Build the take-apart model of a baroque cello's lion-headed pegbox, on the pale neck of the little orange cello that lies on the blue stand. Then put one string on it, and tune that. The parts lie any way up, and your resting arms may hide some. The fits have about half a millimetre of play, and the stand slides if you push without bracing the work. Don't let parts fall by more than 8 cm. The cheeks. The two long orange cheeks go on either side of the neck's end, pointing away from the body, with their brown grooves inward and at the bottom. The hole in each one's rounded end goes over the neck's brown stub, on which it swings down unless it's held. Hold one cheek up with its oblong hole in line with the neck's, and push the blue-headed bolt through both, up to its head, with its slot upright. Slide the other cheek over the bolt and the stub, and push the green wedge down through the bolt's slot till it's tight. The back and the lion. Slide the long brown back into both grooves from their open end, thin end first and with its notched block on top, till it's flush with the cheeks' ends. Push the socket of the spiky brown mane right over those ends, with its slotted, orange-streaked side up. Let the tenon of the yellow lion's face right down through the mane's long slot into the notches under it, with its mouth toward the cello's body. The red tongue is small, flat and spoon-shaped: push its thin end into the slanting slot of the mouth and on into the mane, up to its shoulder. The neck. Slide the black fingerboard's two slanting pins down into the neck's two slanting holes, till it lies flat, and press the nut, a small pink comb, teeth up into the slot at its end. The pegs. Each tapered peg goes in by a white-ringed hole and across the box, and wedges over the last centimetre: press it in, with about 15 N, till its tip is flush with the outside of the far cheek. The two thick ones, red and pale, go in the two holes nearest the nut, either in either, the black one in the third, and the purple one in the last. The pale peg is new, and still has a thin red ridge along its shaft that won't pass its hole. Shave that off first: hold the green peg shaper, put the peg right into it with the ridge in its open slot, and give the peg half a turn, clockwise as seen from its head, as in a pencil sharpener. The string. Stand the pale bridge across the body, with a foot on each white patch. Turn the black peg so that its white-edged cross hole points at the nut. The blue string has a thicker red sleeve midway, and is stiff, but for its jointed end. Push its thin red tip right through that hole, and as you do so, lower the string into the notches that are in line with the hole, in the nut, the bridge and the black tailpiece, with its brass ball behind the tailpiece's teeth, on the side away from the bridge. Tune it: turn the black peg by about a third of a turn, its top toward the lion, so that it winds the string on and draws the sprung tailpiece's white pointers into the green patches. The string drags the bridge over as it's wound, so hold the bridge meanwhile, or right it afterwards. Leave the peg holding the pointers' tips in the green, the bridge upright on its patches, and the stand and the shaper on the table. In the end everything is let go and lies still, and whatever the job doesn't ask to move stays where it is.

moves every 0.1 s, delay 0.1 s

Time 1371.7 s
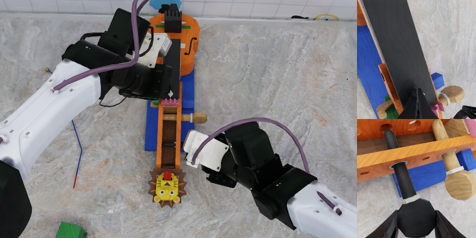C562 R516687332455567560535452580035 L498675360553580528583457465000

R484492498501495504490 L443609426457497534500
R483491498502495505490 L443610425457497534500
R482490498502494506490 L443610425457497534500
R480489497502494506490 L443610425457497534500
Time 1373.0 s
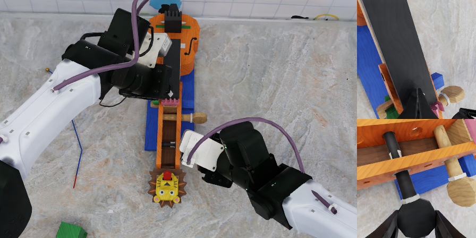C562 R514687332455566560535452580035 L498675360553580528583457465000

R434450480508473524490 L484600425460505520500
R430444477509470526490 L484600425460505520500
R431445477509471526490 L483601425460505521500
R433447478509472525490 L482601425461505521500
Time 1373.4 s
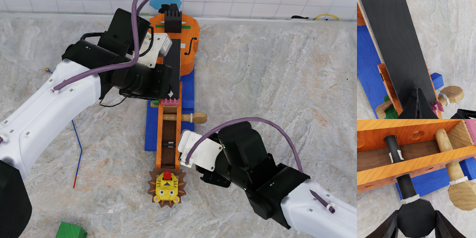C562 R514687332455566559535452580035 L498675360554580527583456465000

R435451477501472524490 L482601425461505521500
R437456475493472523490 L482601425461505521500
R436453478491472524490 L482601425461505521500
R436451482491472525490 L482601425461505521500
R437449484497473526490 L481601425461505522500
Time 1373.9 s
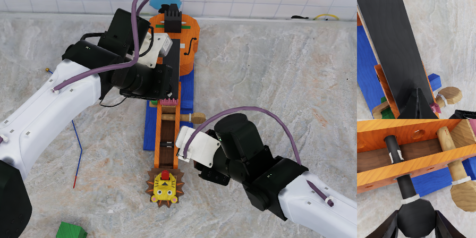C562 R513687332455572552535461585035 L499675360554579527583456465000

R437447486503474527490 L481601425461505522500
R436441488516475528490 L481601425461505522500
R434434490526475529490 L481601425461505522500
R435435487530475529490 L481601425461505522500
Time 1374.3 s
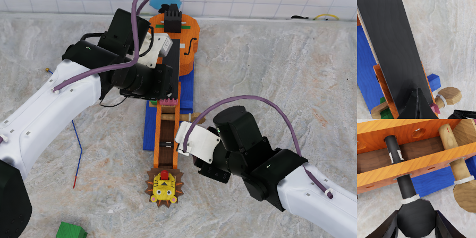C562 R512687332454573551536462585035 L499675360554579527582456465000

R437436485534475528490 L481601425461505522500
R438441481532474526490 L481601425461505522500
R439446477528473524490 L480601426461504522500
R441450476519472523490 L480601425461504522500
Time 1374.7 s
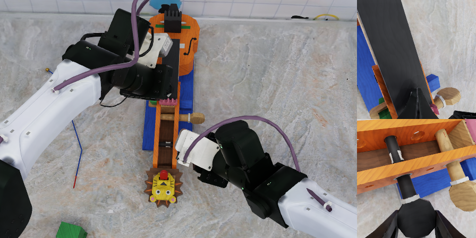C562 R512688332454564561536451579035 L499675360554579527582456465000

R443454475510472521490 L480601425461505522500
R442453476505472521490 L481601425461505522500
R441451478502472522490 L480601425461505522500
R441449479503472522490 L480601425461504522500
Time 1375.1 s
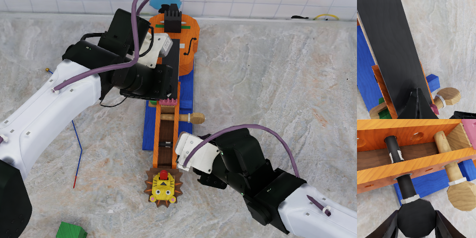C562 R512687332454564562536450579035 L499675360554579527582455465000

R440447481505472522490 L480601425461504522500
R462465489504482514490 L463605427459501528500
R484484497501492505490 L445609428458497535500
R496493500500497502490 L440609428458496536500
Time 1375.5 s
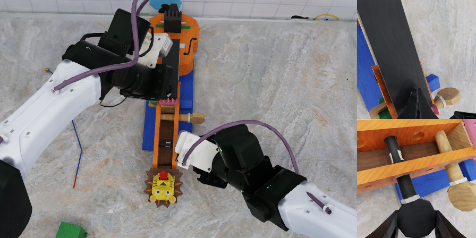C562 R512687332454565561536451580035 L499675360554579527582455465000

R509501503498501498490 L437610428457495536500
R508500502 L437610428457496536500
R506500501 L438610427457496536500
R504500500 L440610426457496536500
